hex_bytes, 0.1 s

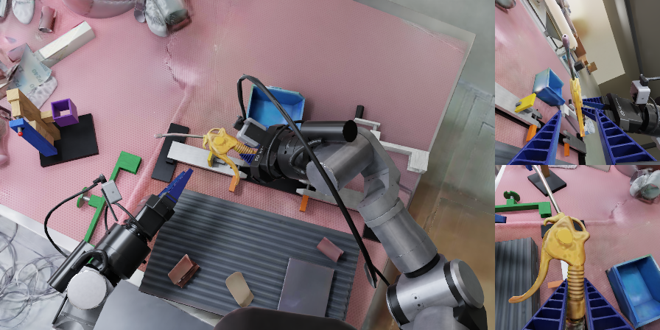R -5 938 348, -64 70 34, 43 -5 90, 23. L -126 904 284, 53 7 84, 39 -91 -17, 47. Camera 1105, 0 95 32, 100 0 0

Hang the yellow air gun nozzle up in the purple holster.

80E7FF7F87F881880EFFF7E980B8058008008008B7
